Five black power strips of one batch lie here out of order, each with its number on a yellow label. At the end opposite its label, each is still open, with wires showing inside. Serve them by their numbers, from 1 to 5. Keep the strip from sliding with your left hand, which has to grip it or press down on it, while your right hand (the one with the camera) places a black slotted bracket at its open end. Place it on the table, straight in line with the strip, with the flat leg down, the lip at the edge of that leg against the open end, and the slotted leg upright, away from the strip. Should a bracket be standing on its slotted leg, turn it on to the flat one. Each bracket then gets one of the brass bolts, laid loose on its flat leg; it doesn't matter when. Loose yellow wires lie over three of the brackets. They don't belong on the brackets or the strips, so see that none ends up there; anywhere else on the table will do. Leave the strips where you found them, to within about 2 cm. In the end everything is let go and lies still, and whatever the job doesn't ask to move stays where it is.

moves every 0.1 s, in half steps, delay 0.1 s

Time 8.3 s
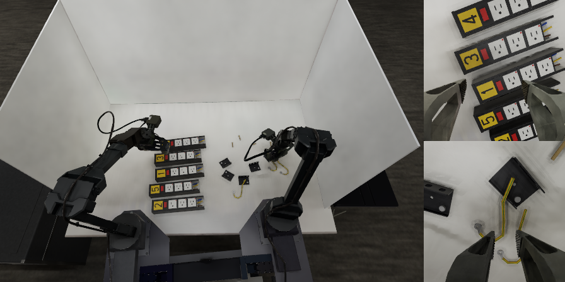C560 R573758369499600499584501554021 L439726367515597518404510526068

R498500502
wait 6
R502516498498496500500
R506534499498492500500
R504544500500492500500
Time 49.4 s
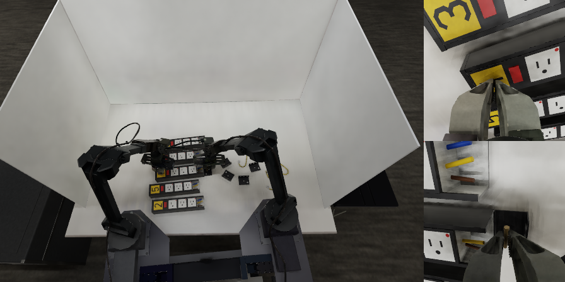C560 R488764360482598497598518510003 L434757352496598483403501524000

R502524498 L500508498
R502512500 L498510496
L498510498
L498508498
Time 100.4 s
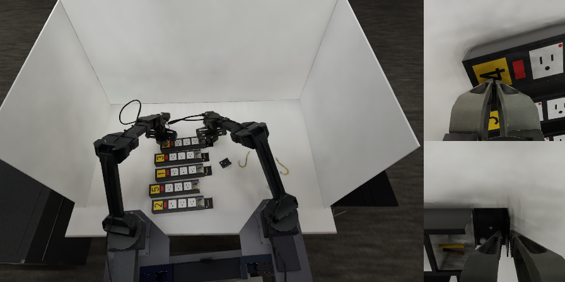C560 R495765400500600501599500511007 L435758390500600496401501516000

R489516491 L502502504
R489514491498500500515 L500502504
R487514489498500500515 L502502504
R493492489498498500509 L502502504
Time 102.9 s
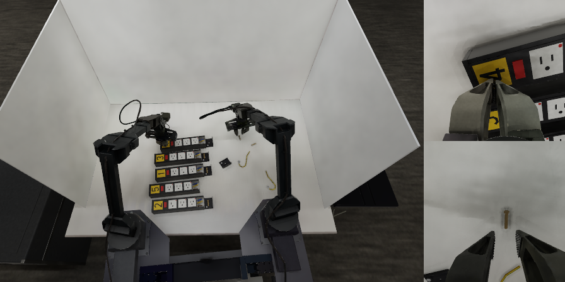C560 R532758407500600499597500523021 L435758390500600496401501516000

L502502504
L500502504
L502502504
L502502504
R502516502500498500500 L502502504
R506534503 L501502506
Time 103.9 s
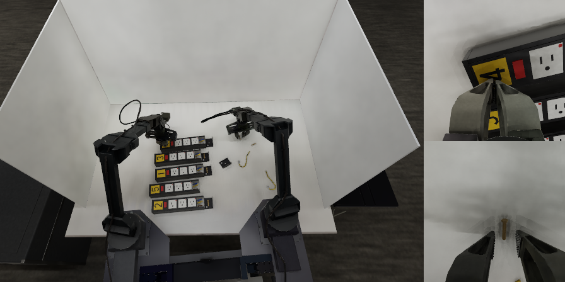C560 R533766406500600498597501523021 L435758390500600496401501516000

R500510504 L502502504
R500504504 L502502504
R497504506 L502502504
R500504504 L502502504
R500504504 L502502504
R500504504 L502502504
R500502504502500500479 L502502504
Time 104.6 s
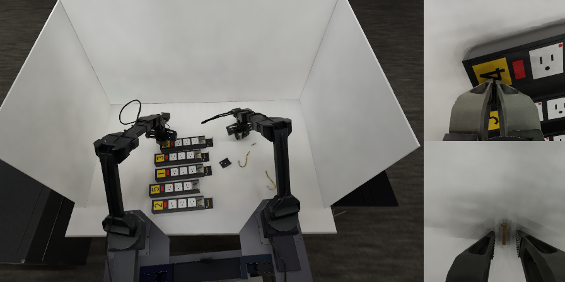C560 R533768406500600499597501523021 L435758390500600496401501516000

R498504504502498500479 L501502506
R496504502502500500491 L502502504
R494504501 L500502504
R494502501 L501500506
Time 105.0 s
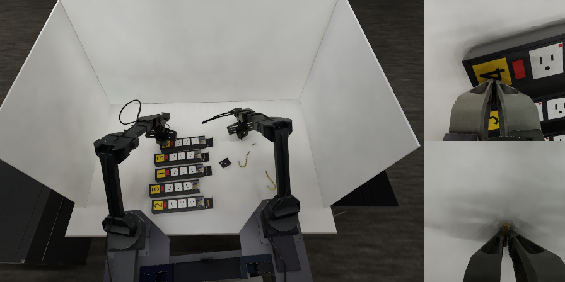C560 R534768407500600499597500523003 L435758390500600496401501516000

R494502499 L501502506
R490480499 L502502504
R488460499500500502498 L502502504
R448438493499504508498 L502502504
R410414494501508512498 L502502504
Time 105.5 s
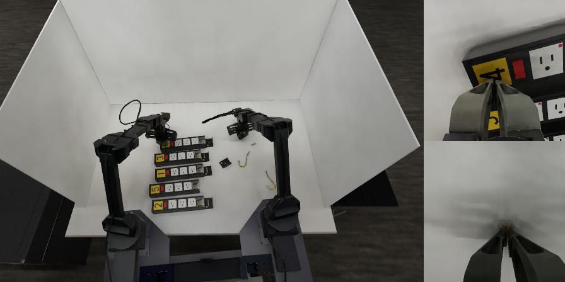C560 R534768406500600498597501523003 L435758390500600496401501516000

R367424488503508516498 L501500506
R342440489504508516498 L502502504
R344458490504506516498 L502502504
R352470492503506516498 L502502504
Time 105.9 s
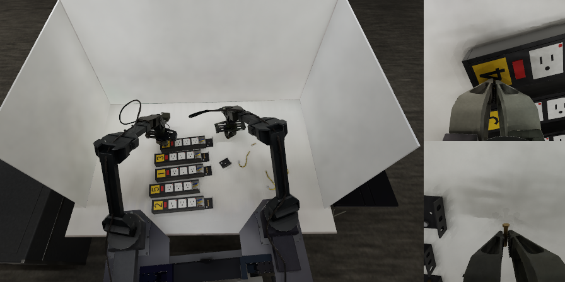C560 R513759402492600496598509516003 L435758390500600496401501516000

R378492493503506514498 L502502504
R396508492501506512498 L502502504
R428524497501506510498 L502502504
R451532504501504508498 L502502504
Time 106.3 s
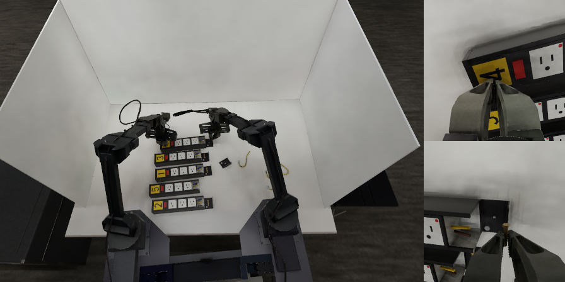C560 R494760400485599496598516512003 L435758390500600496401501516000

R473526506 L502502504
R483512510 L502502504
R487500509 L502502504
R487494507 L501502506
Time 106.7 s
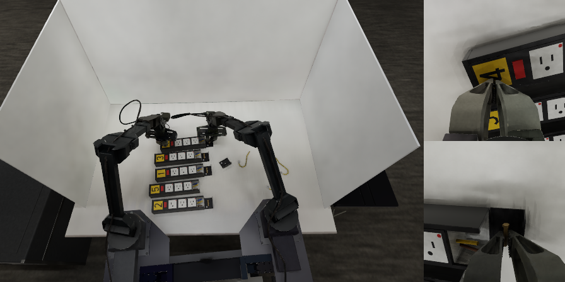C560 R491765399483598496598518510003 L435758390500600496401501516000

R487490509 L502502504
R487490507 L502502504
R489490507 L502502504
R489490505 L502502504
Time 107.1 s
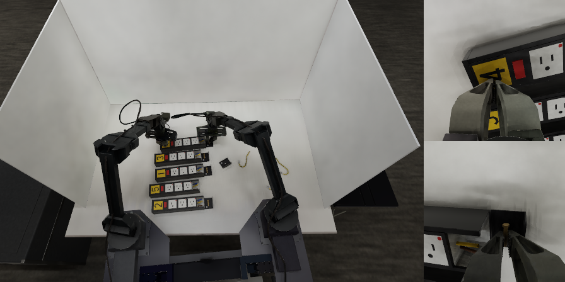C560 R491765400482598496598518510003 L435758390500600496401501516000

R491490505 L500502504
R496494502 L502502504
R496496500 L502502504
L502502504
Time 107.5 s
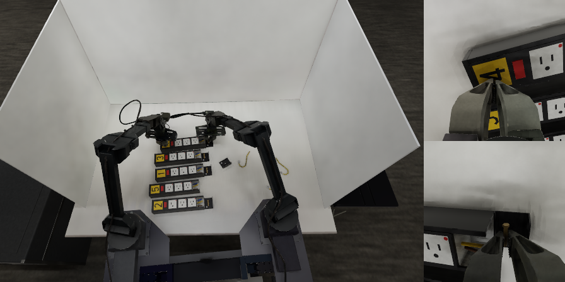C560 R490765400482598497598518511003 L435758390500600496401501516000

R500496502 L502502504
L502502504
R500496502 L502502504
R500496502 L502502504
L502502504
R500496502 L502502504
L502502504
L502502504
R502514500 L502502504
R502528498 L502502504
R502528498 L502502504
R505526494 L502502504
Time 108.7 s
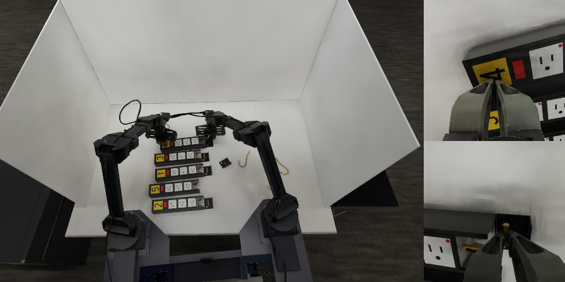C560 R489765401481598498598519511003 L435758390500600496401501516000

R507524491 L502502504
R507522491 L502502504
R507520493 L502502504
R507520493 L502502504
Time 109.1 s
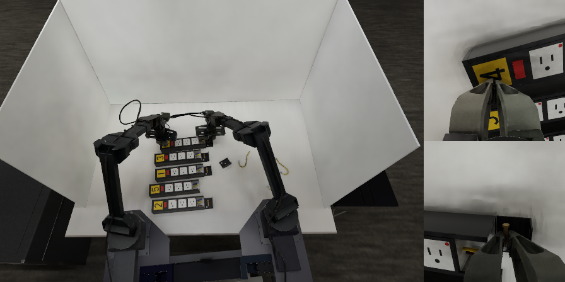C560 R489766401481598499598519510003 L435758390500600496401501516000

R507516493496500498514 L502502504
R505512492498500498506 L501502506
R498490500500506500500 L502502504
R492472501502510500500 L502502504
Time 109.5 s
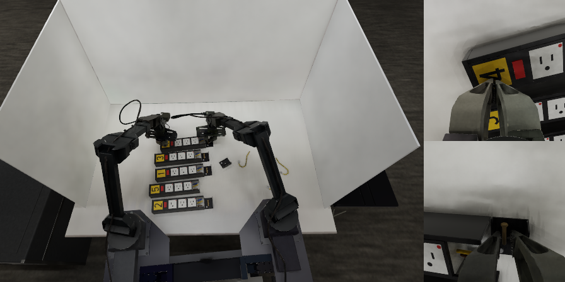C560 R490767401481598498598519510008 L435758390500600496401501516000

R505446484498532496500 L502482504
R519418470495550491500 L502464504
R540412441493562489515 L499438472496502502500
R556424421493568487515 L497412447492504501500
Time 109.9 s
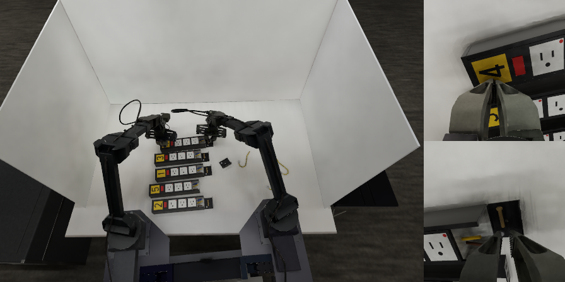C560 R492760397485599498598515486010 L435757388500600493401501516000

R569448406493570485508 L494418411490506503500
R574464400493570485500 L491444383488506503500
R571478402495568487500 L489466364486508503500
R567486408499564488500 L487476362486508503500
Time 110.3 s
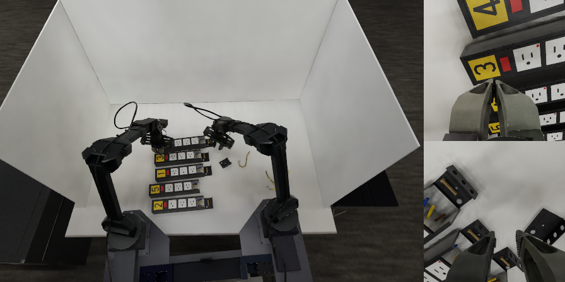C560 R504752382493600498582505443021 L433748370497598482402501518000

R558494419501556488500 L488482366486508503500
R551502426501548490500 L488486374486508503500
R537518449501534492500 L490494389488506503500
R525532468499522494500 L491502401488506501500
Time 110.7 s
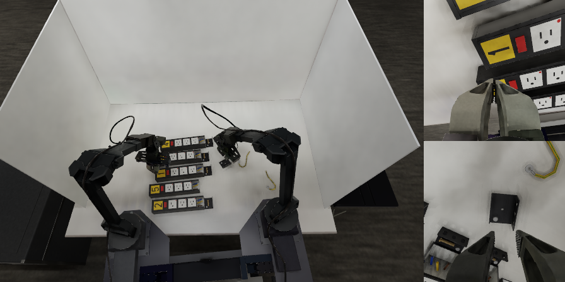C560 R513752369499600500557500418021 L431747345494596471402501522000

R516534481498510496500 L494522431492504501500
R511532485498504496500 L498538458494502501500
R511524487 L500546482
R509516487 L501546492
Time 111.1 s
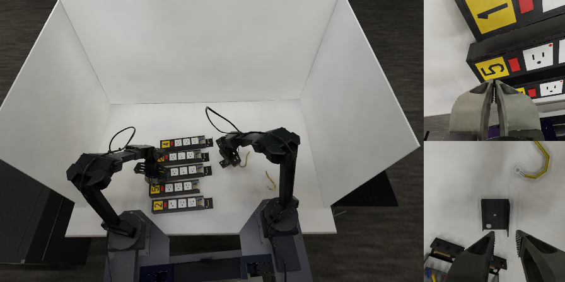C560 R514755367500600501551501414021 L430752333492594466403501524000

R507512487 L502534500
R509512485494500495500 L500522502
R509510487 L500510500
R509510487
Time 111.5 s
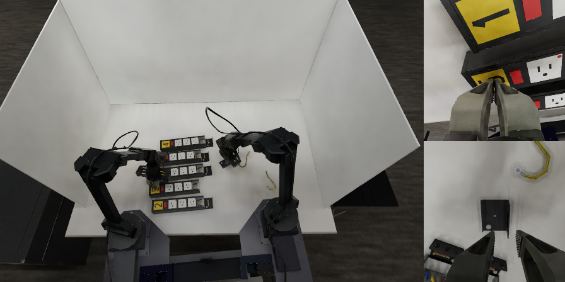C560 R514756367500600501551501414021 L430757333492593465403501524000

R507506491
R505504494
R502502496
hold
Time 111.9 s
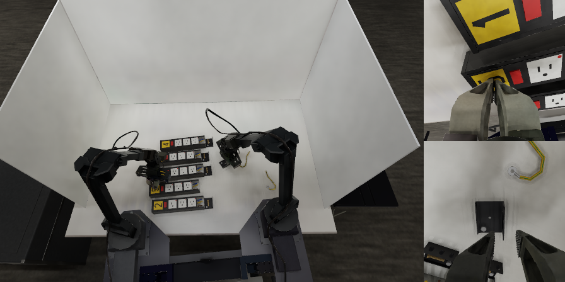C560 R515756366501600500551499414021 L430757333492593465403501524000

hold
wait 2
R498518500 L500504500
R496532502502498500500 L500506500
R496542502 L500506502
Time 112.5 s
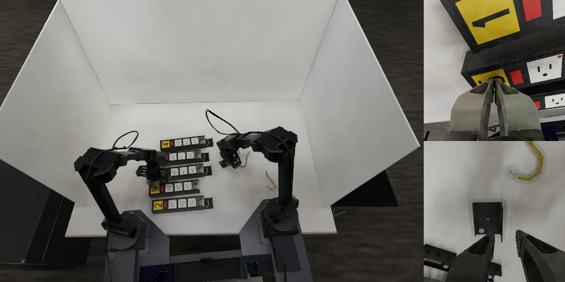C560 R515757365502600499551498414021 L430757333492593465403501524000

R498544502 L502506502
R500536500 L500506500
R500524502 L500506502
R500512502 L500506502
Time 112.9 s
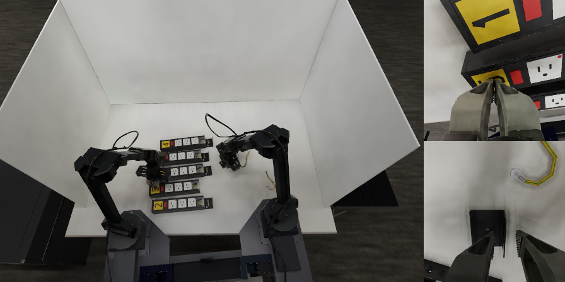C560 R515765365502600500552499414021 L430757333492593465403501524000

R502504502 L500506502
L500506502
L500506500
L500506500
L500506502
R500498502500500502479 L500506502
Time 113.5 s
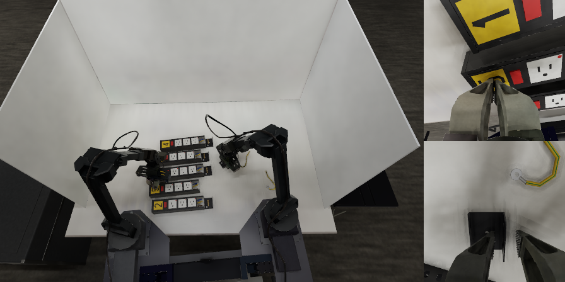C560 R515766365502600500552499415021 L430757333492593465403501524000

R500498502500500502479 L500506502
R500498502500500500491 L500506502
L500506500
L500506500
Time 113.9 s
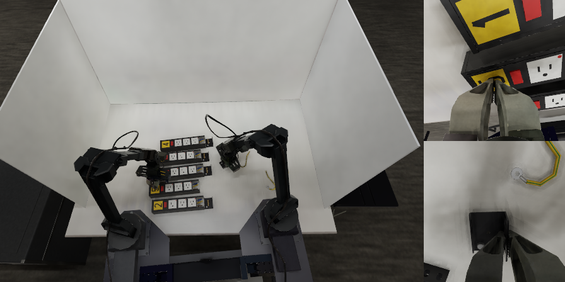C560 R515766365502600500552499415001 L430757333492593465403501524000

L500506502
R500480502500492500500 L500506500
R498464500500484500500 L502506502
R482446476502460502500 L500506502
R466436453502438502500 L500506500
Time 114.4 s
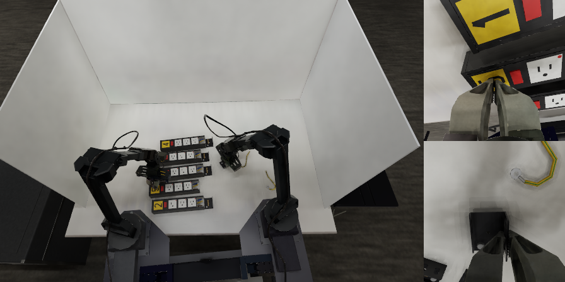C560 R515763364502600499558498419001 L430757333492593465403501524000

R449452423500422502500 L500506500
R438470408500416500500 L500506500
R440490410500422500500 L500506500
R443500416500428500500 L500506500
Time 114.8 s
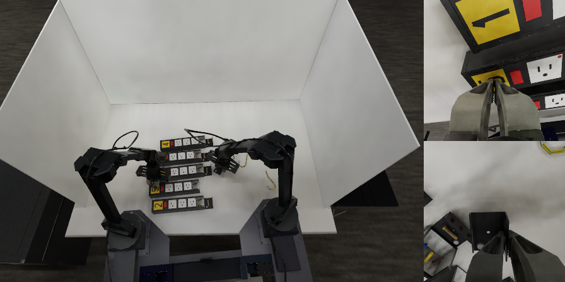C560 R508757355502600499585498448001 L430757333492593465403501524000

R448510435502436502500 L500506502
R449516445502442502500 L500506502
R458528458500450500500 L500506500
R463534470498456500500 L500506502
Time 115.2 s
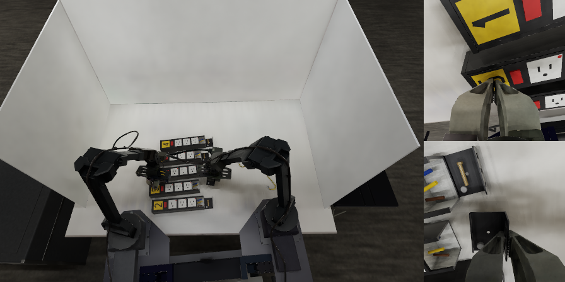C560 R498758342501600500600499490001 L430757333492593465403501524000

R463532487500470500500 L500506500
R462528494502480502500 L500506500
R470520497502488502499 L500506500
R474514500502494502499 L500506500
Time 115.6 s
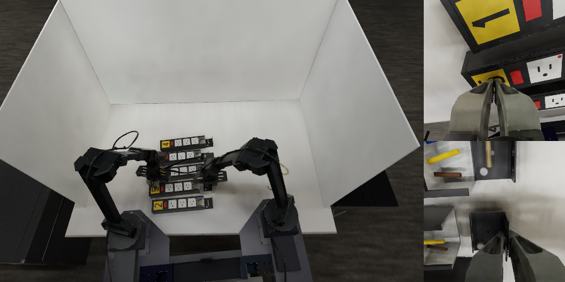C560 R494763339502600500600498507001 L430757333492593465403501524000

R482508500 L500506502
R486502501 L500506500
R486500501 L500506502
R488500501 L500506502
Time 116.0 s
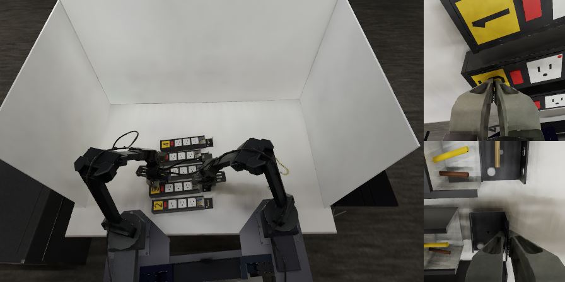C560 R493765339502600500600498509001 L430757333492593465403501524000

R488500499 L500506502
R488500501 L500506502
R492500499 L500506502
R496500500 L500506500
L500506500
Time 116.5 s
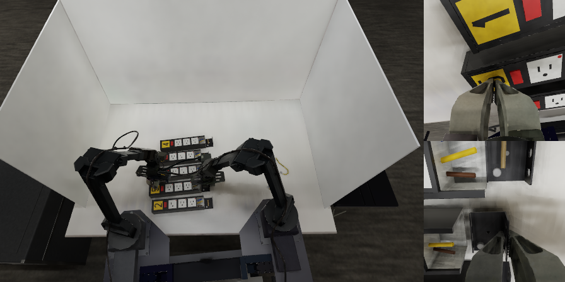C560 R492765339501600500600499510001 L430757333492593465403501524000

L500506500
L500506502
L500506500
R498506500 L500506500
R498512500 L500506500
R496508502 L500506500
R498504502 L500506502
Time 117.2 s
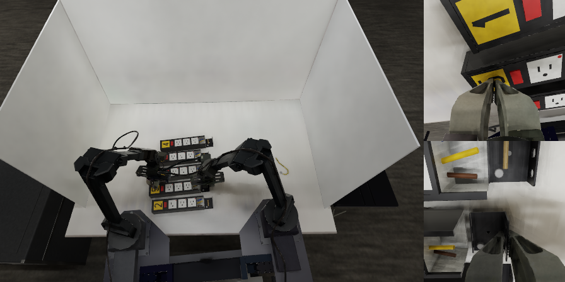C560 R491766339501600500600499510001 L430757333492593465403501524000

R494500499500500500514 L500506500
R488500499500500500507 L500506500
R484500497 L500506500
R484500497 L500506500
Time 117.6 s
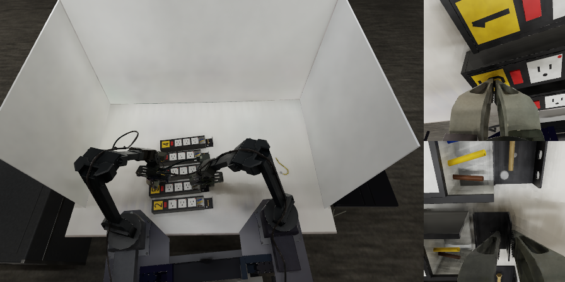C560 R489766339501600500600499509008 L430757333492593465403501524000

R490500497 L500506502
R492500499 L500506502
R492498497500498502516 L500506500
R492498499500498502516 L500506500
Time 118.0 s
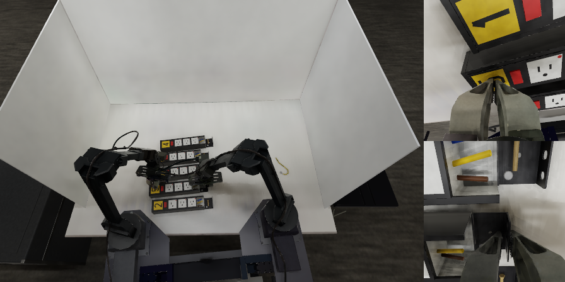C560 R489766339502600500600498509009 L430757333492593465403501524000

R496478500500504502509 L500506500
R502460502500508500500 L500506502
R526434526500524502500 L500506500
R550418551502538502500 L500506500
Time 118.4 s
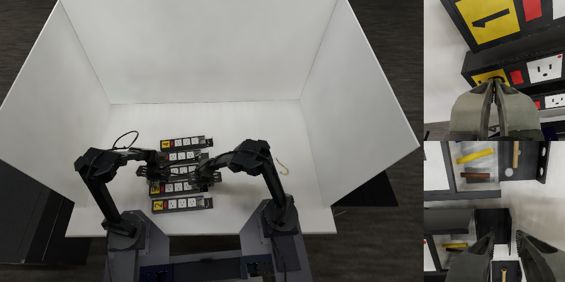C560 R488763339502600500600498506021 L430757333492593465403501524000

R585432580502550502500 L500506500
R608454594500556500500 L500506500
R619478597498558498500 L500506500
R622488596498558498500 L500506500
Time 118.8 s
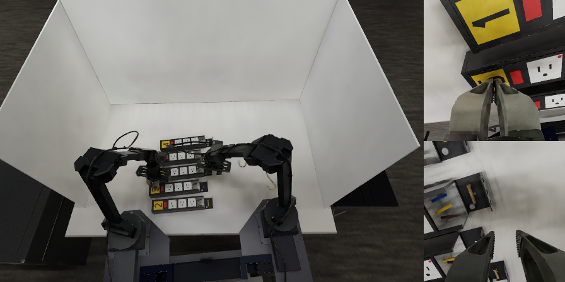C560 R501753352500600500598500478021 L430757333492593465403501524000

R622494596498558500500 L500506502
R617494599500556500500 L500506502
R613494603502558500500 L500506500
R613496605502556500500 L500506500
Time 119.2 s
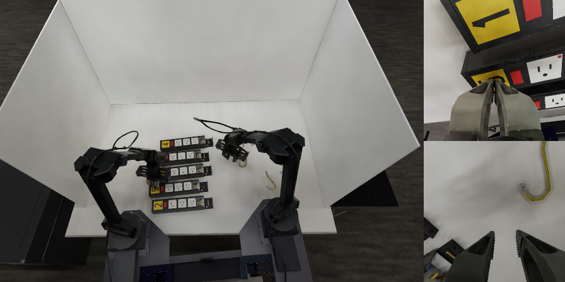C560 R521752369501600499584499446021 L430757333492593465403501524000

R611500599500554500500 L500506500
R608500596500554500500 L500506502
R597504585498548500500 L500506502
R585508576500542500500 L500506502
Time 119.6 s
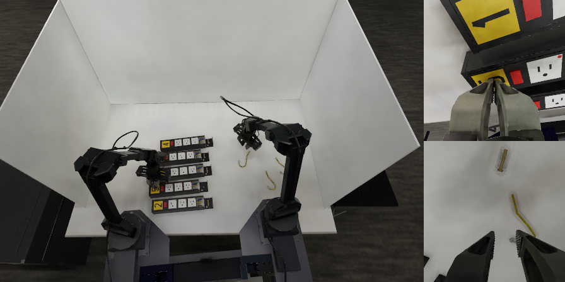C560 R539752386501600500562499422021 L430757333492593465403501524000

R563520556500534502500 L500506500
R548530541500528502500 L500506500
R528528523500518500500 L500506500
R517522514500512500500 L500506500
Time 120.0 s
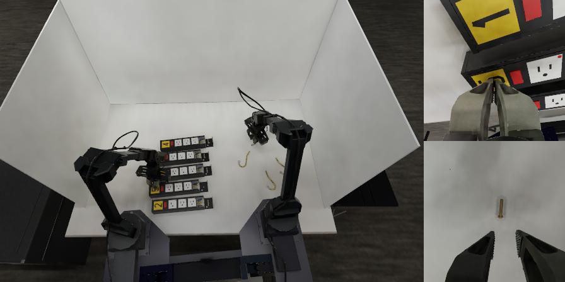C560 R549757395501600499546499411021 L430757333492593465403501524000

R509510509502506500500 L500506500
R508502505 L500506500
R506498505 L500506500
R508496505 L500506502
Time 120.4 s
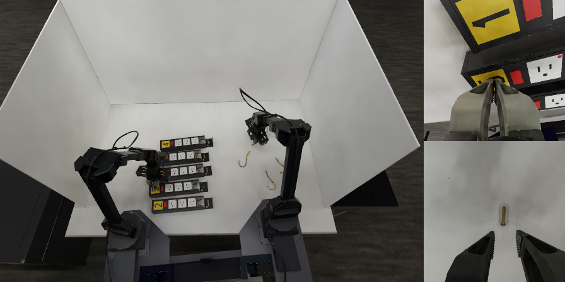C560 R550759396501600499543499410021 L430757333492593465403501524000

R508498503 L502506502
R508496503 L500506500
R508496503 L500506500
R504498500 L502506502
L500506500
L500506502
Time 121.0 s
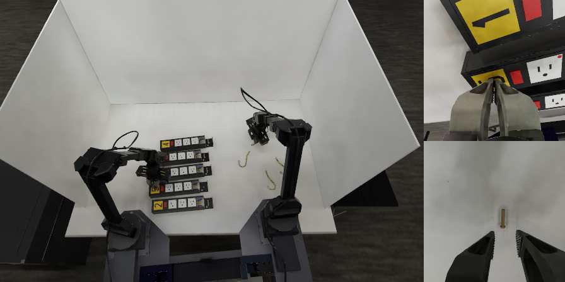C560 R551759396500600499542499409021 L430757333492593465403501524000

L500506500
L500506500
L500506502
L500506500
R502514502 L502506502
R502532502 L500506502
R504548500 L500506502
R502554500 L500506500
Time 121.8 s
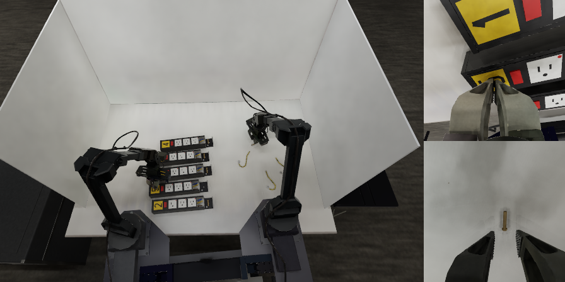C560 R551761397500600500542500409021 L430757333492593465403501524000

R504544498 L500506502
R502532500 L500506502
R500518502 L500506500
R502512500 L502506502
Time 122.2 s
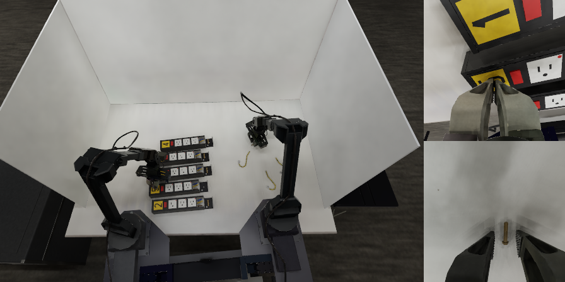C560 R551767396500600500542500409021 L430757333492593465403501524000

R502510498 L500506502
R500508498 L500506502
R500506500 L500506500
R500508496 L500506500
R500504500498500500479 L500506502
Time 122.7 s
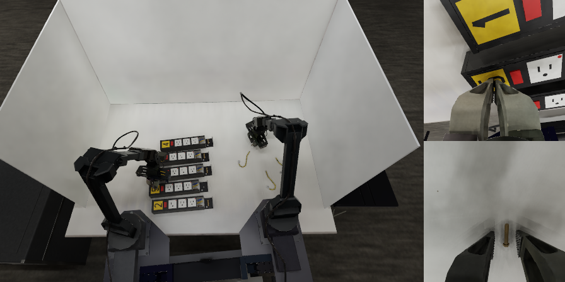C560 R551768397500600500542500409021 L430757333492593465403501524000

R502504500498500500479 L500506502
R500504500500500500491 L500506502
R500504498 L500506500
R500504498 L500506502
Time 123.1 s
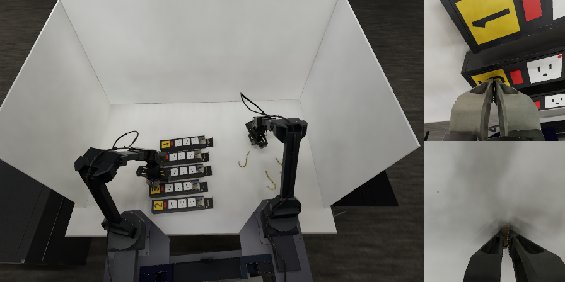C560 R551768397500600499542499409003 L430757333492593465403501524000

R500504498 L500506502
R498482496500494500498 L500506502
R496462496500490502498 L500504500
R474434477500476504498 L500504502
R452410457499464506498 L500506502
R420420430501454506498 L502506502
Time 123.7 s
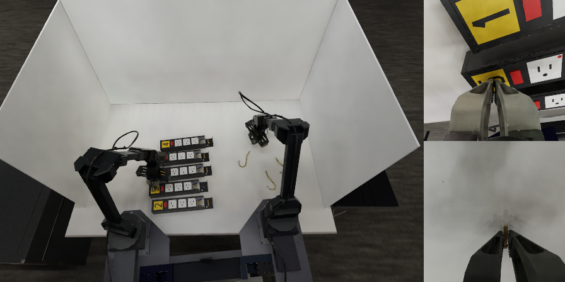C560 R551764396500600499547499412003 L430757333492593465403501524000

R394438410501450508498 L500506500
R385464399501448508498 L500506502
R383476395501448508498 L500506500
R387488393501448508498 L500506502
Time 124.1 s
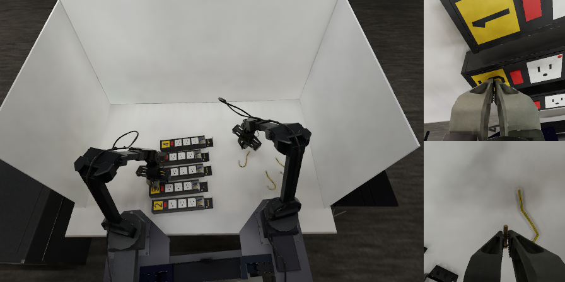C560 R533753382495600499573503432003 L430757333492593465403501524000

R387492393503448510498 L500506502
R387496393503448510498 L500506502
R389496393505448509498 L500506502
R389496393505448509498 L500506500
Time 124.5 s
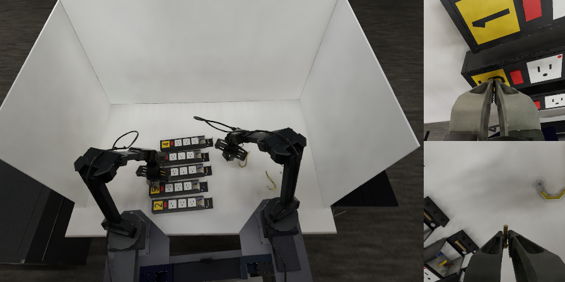C560 R513752365490599499590509458003 L430757333492593465403501524000

R391498393505448509498 L500506502
R401504400505452509498 L500506502
R412510407503456506498 L500506502
R431528423504462504498 L502506502
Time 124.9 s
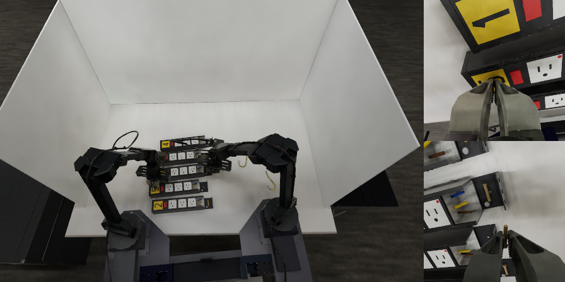C560 R493752349485599499598515487003 L430757333492593465403501524000

R446544437502468504498 L500506502
R465550461502476504498 L500506502
R480550478502482502498 L500506502
R491540489502490502498 L500506502
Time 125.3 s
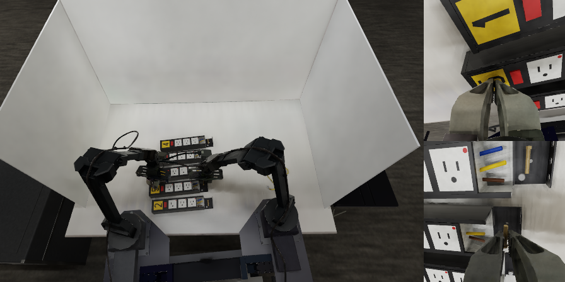C560 R485759340483598498598518506003 L430757333492593465403501524000

R497528494 L500506502
R497514494 L500506500
R501508490 L500506502
R501504492 L500506502
